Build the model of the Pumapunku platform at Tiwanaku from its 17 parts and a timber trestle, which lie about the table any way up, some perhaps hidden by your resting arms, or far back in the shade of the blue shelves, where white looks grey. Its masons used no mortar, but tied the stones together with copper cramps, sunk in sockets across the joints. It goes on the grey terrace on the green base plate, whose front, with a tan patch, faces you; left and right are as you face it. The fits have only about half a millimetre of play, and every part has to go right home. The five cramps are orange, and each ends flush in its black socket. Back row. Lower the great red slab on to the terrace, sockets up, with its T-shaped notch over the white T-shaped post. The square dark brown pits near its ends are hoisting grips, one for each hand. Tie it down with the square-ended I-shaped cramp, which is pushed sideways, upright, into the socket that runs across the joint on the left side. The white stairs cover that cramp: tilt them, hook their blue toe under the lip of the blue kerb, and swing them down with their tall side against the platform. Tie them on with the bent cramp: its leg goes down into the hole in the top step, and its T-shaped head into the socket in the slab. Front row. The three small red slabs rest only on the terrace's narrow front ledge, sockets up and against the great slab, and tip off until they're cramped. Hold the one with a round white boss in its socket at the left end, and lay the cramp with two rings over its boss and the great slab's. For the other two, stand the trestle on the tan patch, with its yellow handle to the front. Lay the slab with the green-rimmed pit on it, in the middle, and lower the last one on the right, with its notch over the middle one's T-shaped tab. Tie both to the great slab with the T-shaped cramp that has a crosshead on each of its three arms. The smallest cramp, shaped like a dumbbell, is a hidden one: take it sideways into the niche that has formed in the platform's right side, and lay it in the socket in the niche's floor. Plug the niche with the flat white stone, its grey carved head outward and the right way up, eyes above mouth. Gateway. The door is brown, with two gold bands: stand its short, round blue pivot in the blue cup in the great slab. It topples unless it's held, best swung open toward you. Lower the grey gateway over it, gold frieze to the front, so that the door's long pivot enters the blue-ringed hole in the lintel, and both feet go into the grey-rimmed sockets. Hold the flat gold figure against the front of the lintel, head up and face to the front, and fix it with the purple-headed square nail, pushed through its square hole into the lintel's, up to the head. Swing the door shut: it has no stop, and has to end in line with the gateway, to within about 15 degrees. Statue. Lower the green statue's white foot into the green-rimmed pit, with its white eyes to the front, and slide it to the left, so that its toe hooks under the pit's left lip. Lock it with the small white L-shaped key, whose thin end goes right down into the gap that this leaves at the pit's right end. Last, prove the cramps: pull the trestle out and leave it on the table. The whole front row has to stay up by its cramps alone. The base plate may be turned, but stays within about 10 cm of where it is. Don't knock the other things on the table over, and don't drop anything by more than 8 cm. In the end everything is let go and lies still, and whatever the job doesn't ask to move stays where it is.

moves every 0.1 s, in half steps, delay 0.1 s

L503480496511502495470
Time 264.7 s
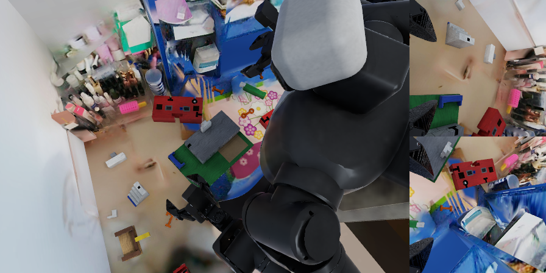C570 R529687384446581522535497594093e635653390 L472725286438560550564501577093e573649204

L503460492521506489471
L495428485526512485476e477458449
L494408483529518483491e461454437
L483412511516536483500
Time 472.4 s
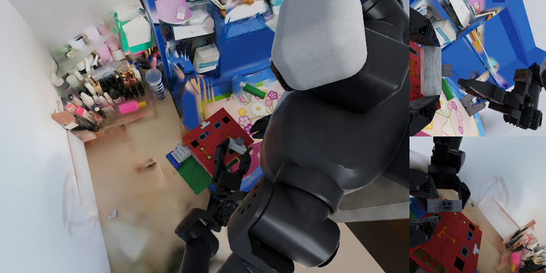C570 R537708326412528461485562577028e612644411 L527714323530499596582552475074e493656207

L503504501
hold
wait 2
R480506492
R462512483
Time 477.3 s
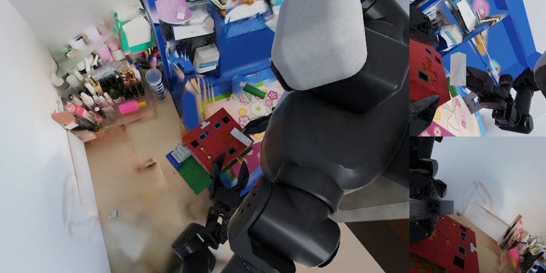C570 R532709330408508463485582555020e608654406 L524715311528499596584550476080e493653204

R538512521467512501490e547504478
R528512551464514496490
R527520567460514491490
R513534579457518490490
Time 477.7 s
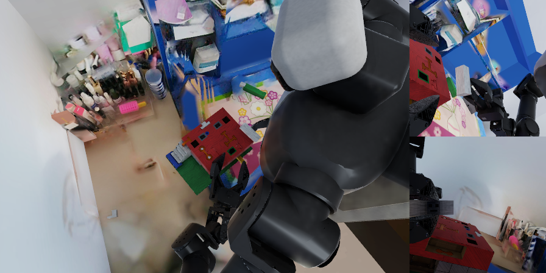C570 R540713337405500469489594532020e614655402 L524715311528499596584550476080e493653204

R503548577456520488490
R487556558467516492490
R477560534475512495490
R476546505486506498490e495530476
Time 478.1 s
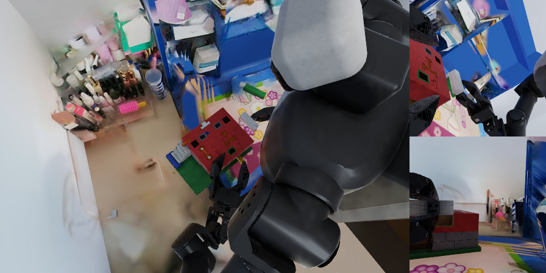C570 R540724350402500481500600504020e616654403 L524715311528499596584550476080e493653204

R481536494e498528474
R493520495
R497504499
hold
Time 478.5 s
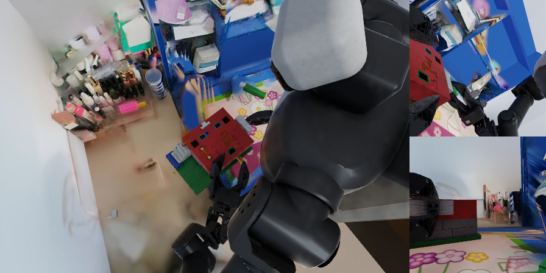C570 R537730350401500483500600500020e615658399 L524715311528499596584550476080e493653204

hold
R499500498500502500490
R496500496
R494500492
R493498495
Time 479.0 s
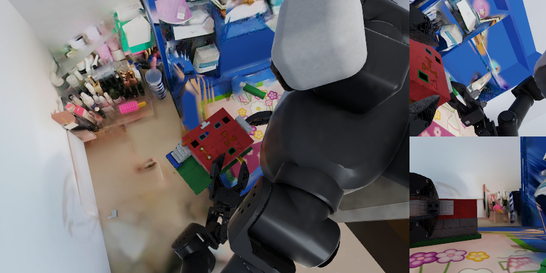C570 R537731349401500484500600500020e615659399 L524715311528499596584550476080e493653204

R493498495
R493496495
R493496495
R493498495
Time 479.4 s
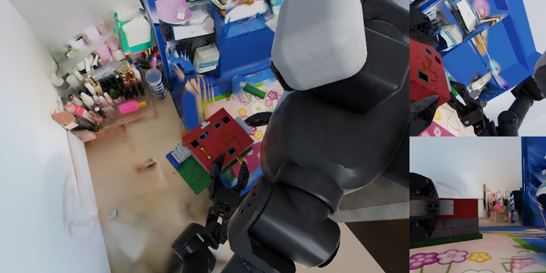C570 R536731348401500484500600500020e615659398 L524715311528499596584550476080e493653204

R491498496
R490498494
R490496494
R491496496
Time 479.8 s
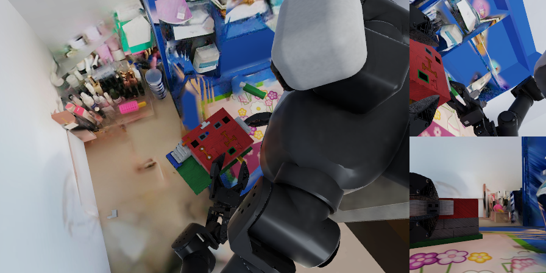C570 R536731348401501484500600501020e615659398 L524715311528499596584550476080e493653204

R493496495
R493496495
R491496496
R491496496
R493496495
R493496495
R491496496
R491496496
R493496495
R493496495
R491496496
R497496499
R502496504
R505494506
R506494508
R501496502
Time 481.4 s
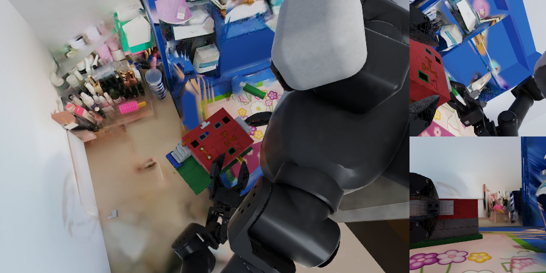C570 R537730349401500484500600500020e615659398 L524715311528499596584550476080e493653204

R494498496
R494498496
R494496496
R494496496
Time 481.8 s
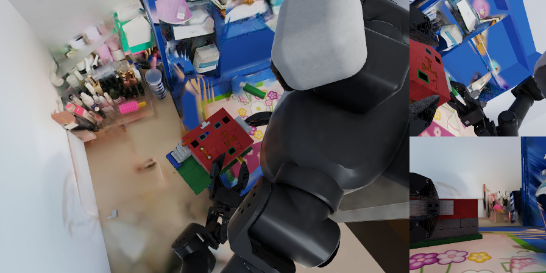C570 R536730348401500484500600500020e615659398 L524715311528499596584550476080e493653204

R494496496
R495498498
R496498500
R495498498
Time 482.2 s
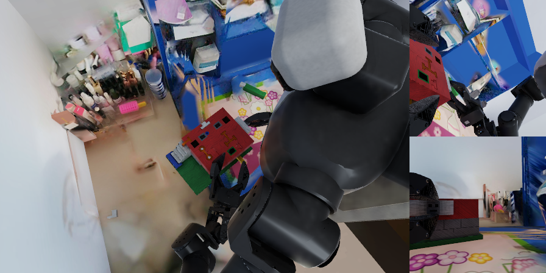C570 R536730348401500484500600500020e615659398 L524715311528499596584550476080e493653204

R493498499
R492498497
R494498496
R494498496
R496498497
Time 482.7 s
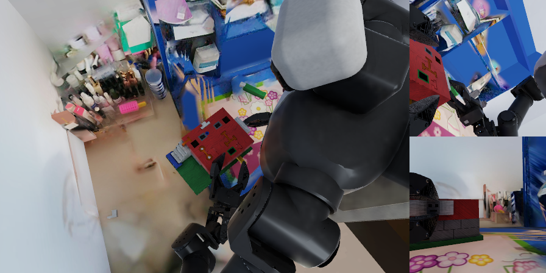C570 R535730347401500484500600500020e614660398 L524715311528499596584550476080e493653204

hold
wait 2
R493500495
R488500490
R486500489
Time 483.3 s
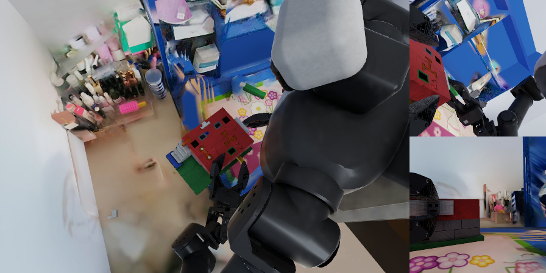C570 R534730347401500484500600500020e614660398 L524715311528499596584550476080e493653204

R486500489
R488500490
R489500492
R492500493
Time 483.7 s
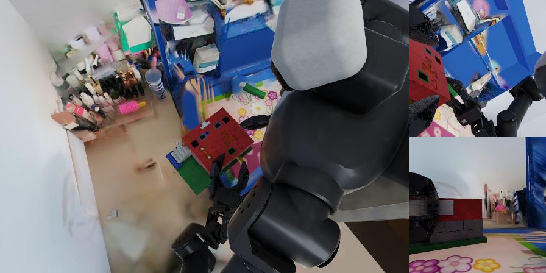C570 R532730345401500484500600500020e613661397 L524715311528499596584550476080e493653204

R493500495
R496500496
R496500497
R496500497
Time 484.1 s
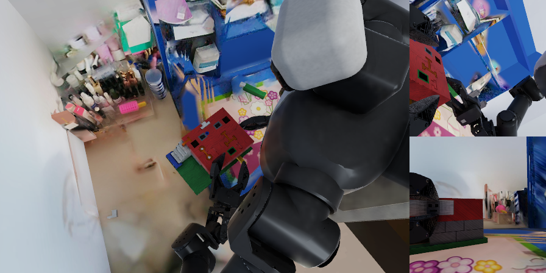C570 R531730344401500484500600500020e613662397 L524715311528499596584550476080e493653204

R496500497
R496500497
R496500497
R496500497
R496500497
R496500497
R496500497
R496500497
R496500497
R496500497
R497500499
R500500500
R500500500500500500514
R500500500500500500508
R500500500500500500506
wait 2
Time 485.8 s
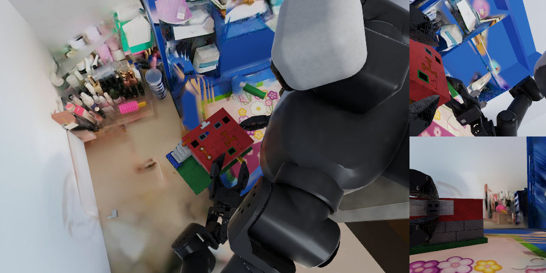C570 R531730344401500484500600500027e613662397 L524715311528499596584550476080e493653204

hold
R512500501
R521500503
R537502506
R547504508
R542506508
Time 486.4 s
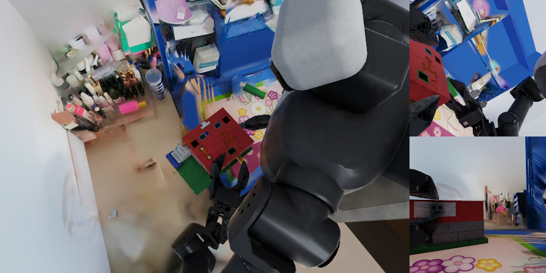C570 R535730345401499484499600500027e614661397 L524715311528499596584550476080e493653204

R535506507
R521504505
R510504502
R505502502
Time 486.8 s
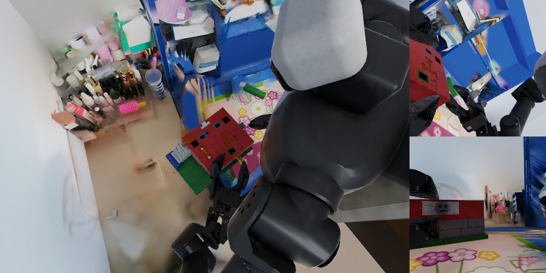C570 R540730346401499484499600500027e617660397 L524715311528499596584550476080e493653204

R505502502
R505502502
R505502502
R503502501
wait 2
R517504512511496495507
R532508520521494489507
R553512534534490483505
R564514537541486479500
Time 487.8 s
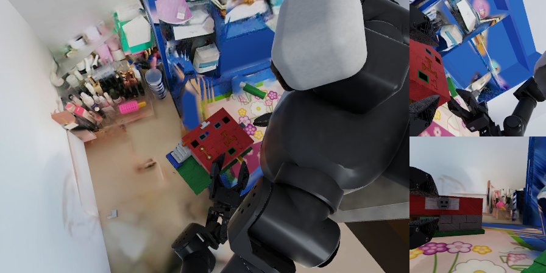C570 R546732349402508481505599512032e619656399 L524715311528499596584550476080e493653204

R577520546548486476500
R582520546549486473500
R585516553547484474500
R583512559547484474500e530438520
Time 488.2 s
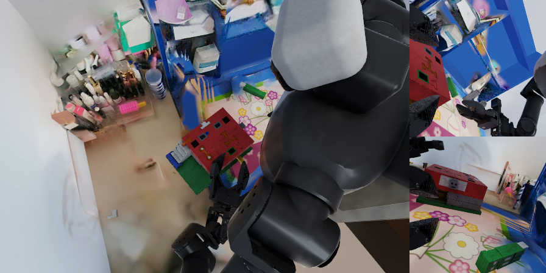C570 R562736358408533478520586547033e623645405 L524715311528499596584550476080e493653204

R582504566547486474500e533432517
R586496569547488474500
R590492562546490475500
R593488556543490474500
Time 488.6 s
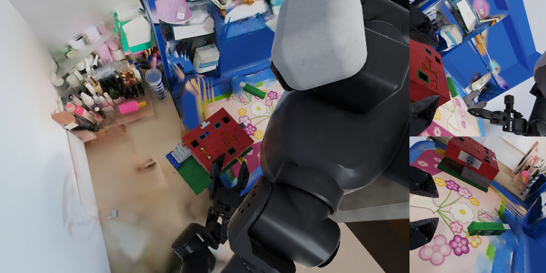C570 R579737372419557485528559576033e629632409 L524715311528499596584550476080e493653204

R594488553542490477500
R595488555541492479500
R584488565542492486500
R574486579542494490500
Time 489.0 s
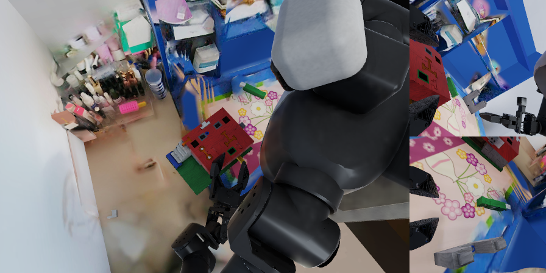C570 R598734384430571501529528592033e631623410 L524715311528499596584550476080e493653204

R548492586539494494500
R525496586535494498500
R494512555521498501500
R476526519505500502500
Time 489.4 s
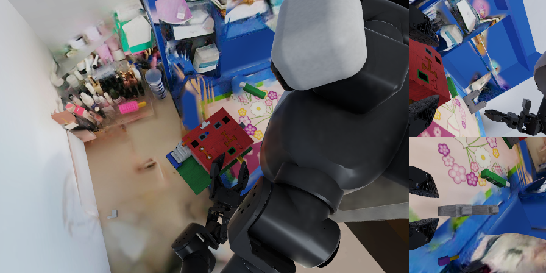C570 R608733401432572518527501596033e632622410 L524715311528499596584550476080e493653204

R474518502
R487504502
R496500500
R495500498
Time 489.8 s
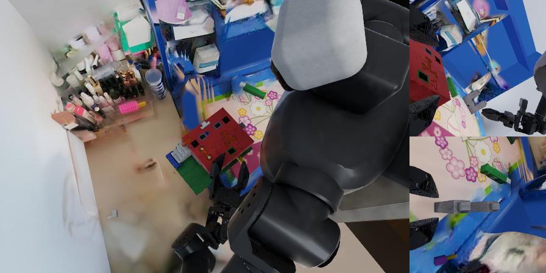C570 R605736402432571519527500596033e632624410 L524715311528499596584550476080e493653204

R495500498
R496502500
R496500500
Re505494497
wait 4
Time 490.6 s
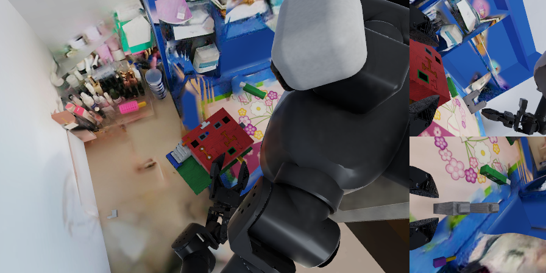C570 R605736402432571519527501596033e632624409 L524715311528499596584550476080e493653204

hold
hold
hold
hold
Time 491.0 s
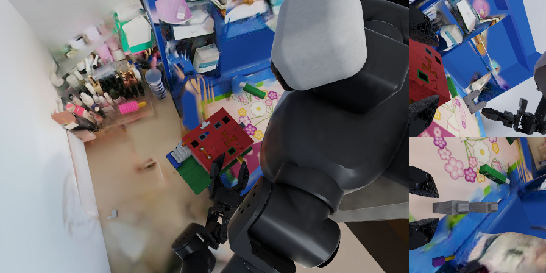C570 R605736402432570519527500596033e632624409 L524715311528499596584550476080e493653204

hold
R487516505
R471530508
R460532509
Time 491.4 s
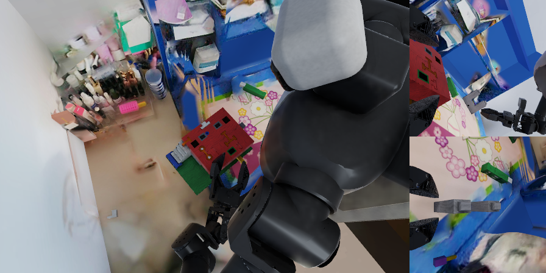C570 R604738403432571519527500596033e632624409 L524715311528499596584550476080e493653204

R459530507
R470524506
R475516504
R486508503501498502466
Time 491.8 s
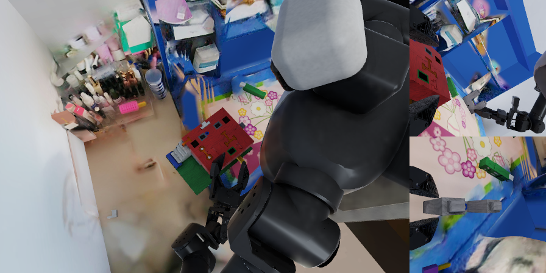C570 R598743404432571519527500596033e631627409 L524715311528499596584550476080e493653204

R491504500501498502466
R496502500500500500477
R496502500500500500478
R496502500500500500478
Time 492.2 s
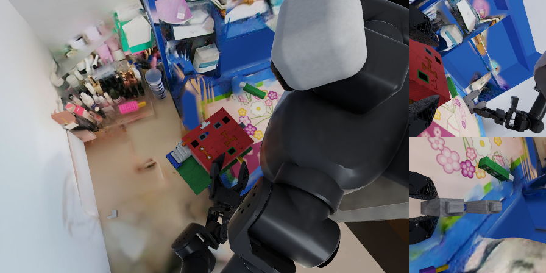C570 R597744404432571519527500596022e630627409 L524715311528499596584550476080e493653204

R496502500500500500478
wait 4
R498478501 L490500498497510499467
R498454501 L480500496496520500467
R479440486496492506490 L461496502495532507474
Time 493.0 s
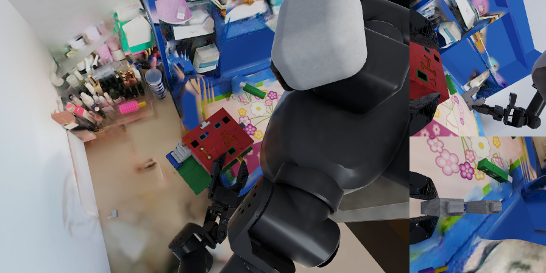C570 R597741404432571518526500596022e631625410 L523715311533500594583549471064e491653205

R461440466493484513490 L456492506493542513491
R435466441488474520490 L455490518496544522500
R419490424483468524490 L470494520497544529500
R410496415480464528490 L484494522498546528500
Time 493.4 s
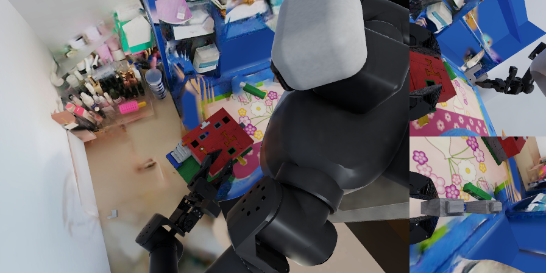C570 R588733394424565502511510599022e631620411 L517714312559510580564555446047e482651212

R413492416481464530490 L496496520501550529500
R414484418483464529490 L498494523502550530500
R415480415483464529490 L495492525502550530500
R417472419483466529490 L486478521505550531500
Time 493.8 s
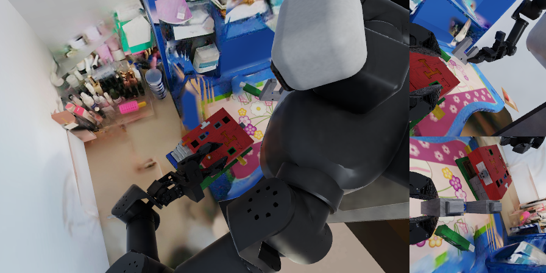C570 R571731375416547471480523595022e627629411 L516713315580526554527564428047e473649225

R418466418482468527490e486534494 L481468516505550533500e463478577
R422456421483468524490e489524496 L481464507506546530500e469472563
R424446420483470524490 L488462504508540525500
R427444418482470522490 L511486504505522513500
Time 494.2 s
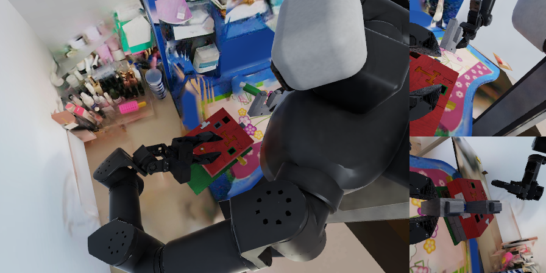C570 R556723357421527446453529583022e624636410 L512707316586544525487568428047e466645238

R423442418484470522490 L531508509502508504500
R423452413486468521490 L526512503
R423464409487466522490 L511500504
R426484414489468519490 L502500504
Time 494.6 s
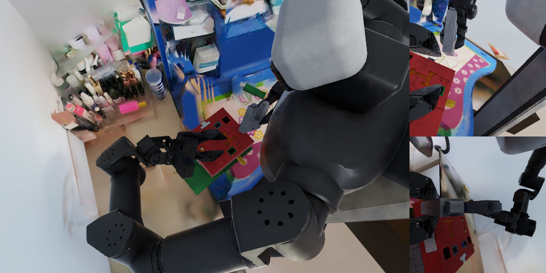C570 R542715338434510426431530565022e617643410 L516707317586547520479568430047e465644241

R432502422493472513490
R450506445496480509490e462548479
R463502463497488508490e476536479
R481504485
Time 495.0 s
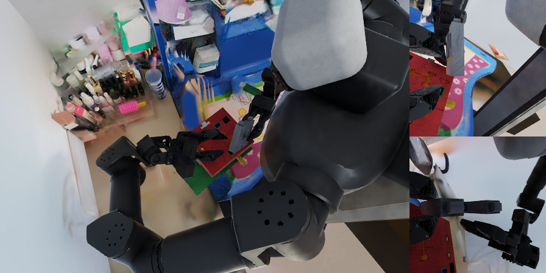C570 R531715324448501414418527550022e607653407 L516707317586546520479568430047e465644241

R496500491
hold
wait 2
L518510504
L536520509
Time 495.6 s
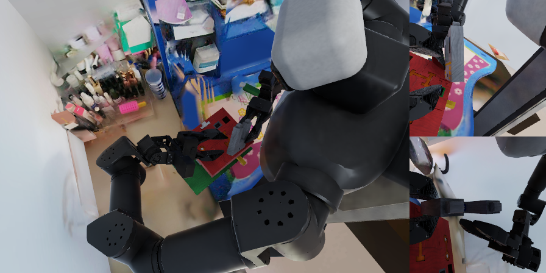C570 R529715323449500414417526549022e606655406 L516708317586547520479568430047e466645241

L547520508
L542518508
L532512506
L525506505
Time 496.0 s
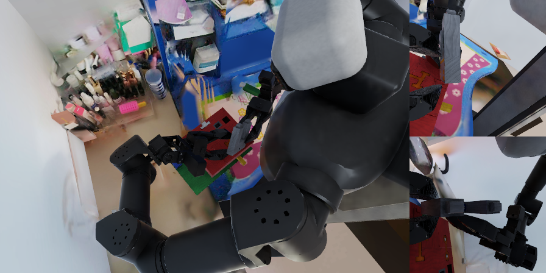C570 R529715323449500414417526549022e606655406 L524713319586547520479568430047e467648242

L514502502501502497460
L507500501501502497460
L502500499500500500463
L502498499500500500462
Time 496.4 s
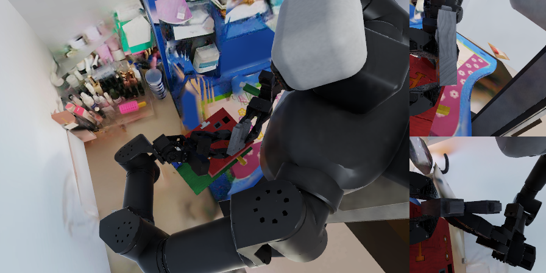C570 R529715323449500414417526549022e606655406 L526713320587546520479568430038e468649242

L502498499500500500462
hold
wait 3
R498500501500500500514
R498500501500500500507
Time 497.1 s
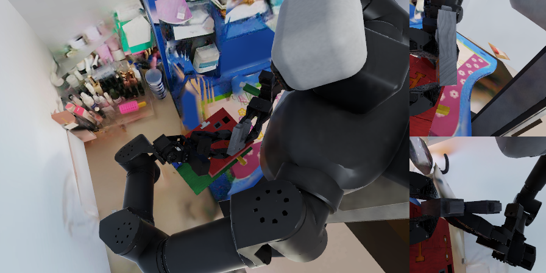C570 R530715323449500414417526549022e606655406 L526713320586546520479568430038e468649242

R500500500500500500505
hold
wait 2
R508502512
R514502524
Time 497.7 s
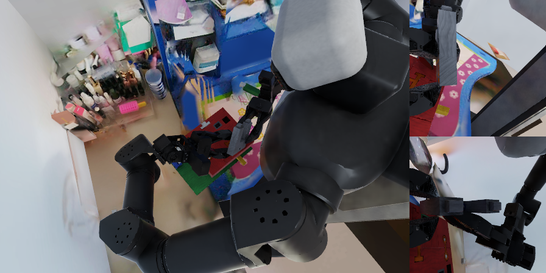C570 R529714323449499414417526549028e606655406 L527713320586546520479568430038e468649242

R522504540
R529506548
R528508542
R523508533
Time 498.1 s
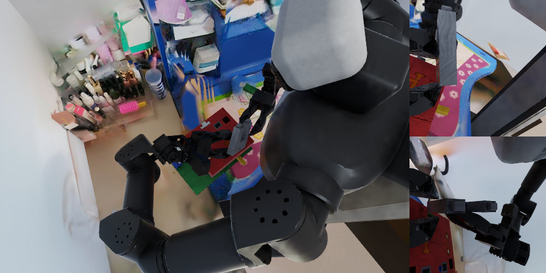C570 R533714330449499414416525549028e608653407 L527713320586546520479568430038e468649242

R513504516
R505504506
R503502501
R503504501
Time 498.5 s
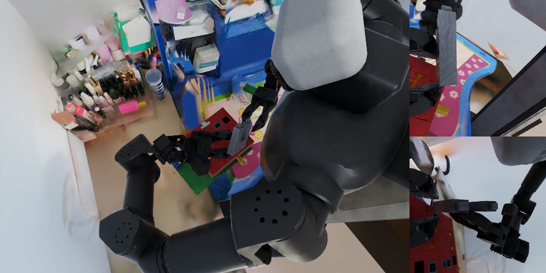C570 R535714333449500414417525549028e609652408 L527713320586546520479568430038e468649241

R503502501
R503502501
R503502501
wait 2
L487498482496496497490
L472494463493490495490
L452496432486484494490
L444494412483480493490
L439500401479476497490
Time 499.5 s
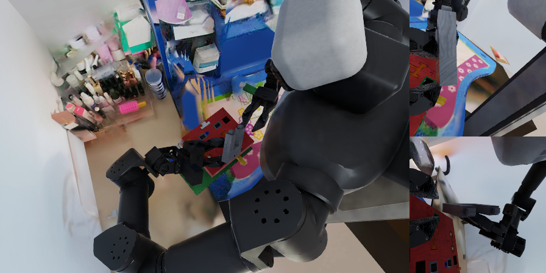C570 R535715333449500414417526549028e609652408 L520712310587544524489564424038e468645233

L437504397474472497490
L437512397470468499490
L439520396468466503490
L444522398462460505490e545446403
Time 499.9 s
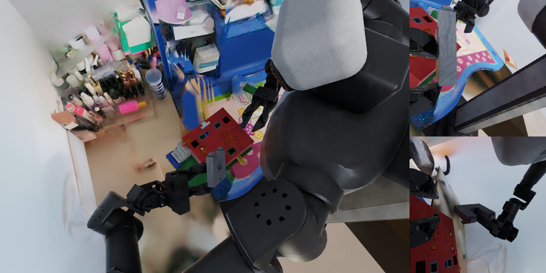C570 R535715333449500414417526549028e609652408 L507713290581548534508548413038e472635214

L447522399459458507490e553440406
L453520403460458509490
L456520408462456510490
L460524404462456513490
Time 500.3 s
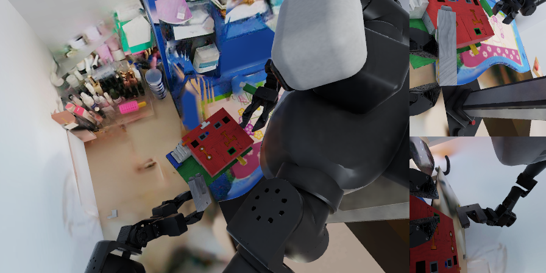C570 R535715333449500414417526549028e609652408 L495719270565564540534523409038e482623196

L460530399460456514490
L465530399463458516490
L468532400464458518490
L484542428475470513490
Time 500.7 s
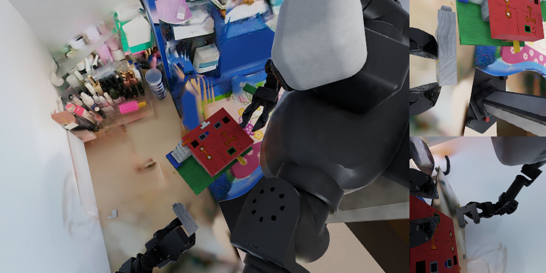C570 R535715333449500414417526549028e609652408 L485725249544582538561504421038e492610186

L495552460486484507490
L503550483494494501490
L504546496
L503526501
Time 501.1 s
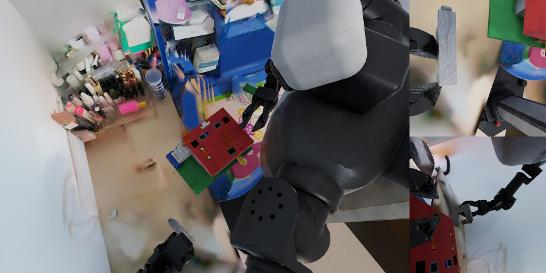C570 R535715333449500414417526549028e609652408 L483735242535587534570500429038e494608185

L504508500
hold
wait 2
L502508499
L502516499
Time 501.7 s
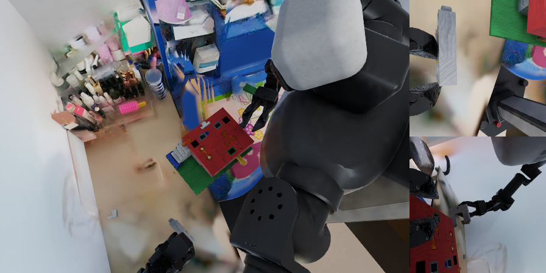C570 R535715333449500414417526549028e609652408 L483737242535587534570500428038e493610186

L503516501
L503512501
L500506500500500500514
L500502500500500500511
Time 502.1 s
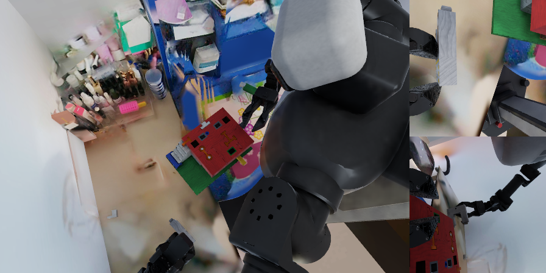C570 R535715333449500414417526549028e609652408 L484740241536587534570500428038e492612186

L501502502500502500509
hold
hold
hold
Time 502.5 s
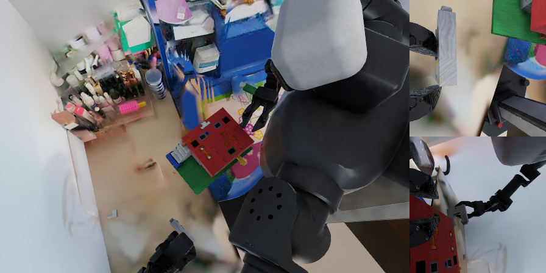C570 R535715333449500414417526549028e609652408 L484740242536587534569500428048e492612186

hold
L496488496
L491478491
L481464485
L478454484
L478458487
